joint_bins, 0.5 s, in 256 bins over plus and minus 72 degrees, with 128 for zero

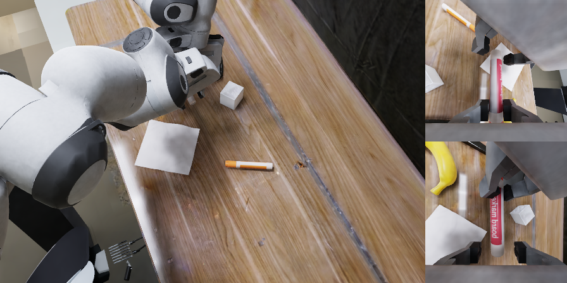R joints 16 32 19 -114 -54 154 33, 535 116 128, 37 -1 -93, 93 0 37, 46. L joints 16 29 -19 -112 -7 120 135, 539 191 126, -35 -26 -90, -93 -1 37, 17. Camera 318 -509 1042, 21 46 -86, 92 -40 0

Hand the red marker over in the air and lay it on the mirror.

127 127 123 129 150 114 150 149 134 130 132 131 131 128 138 0
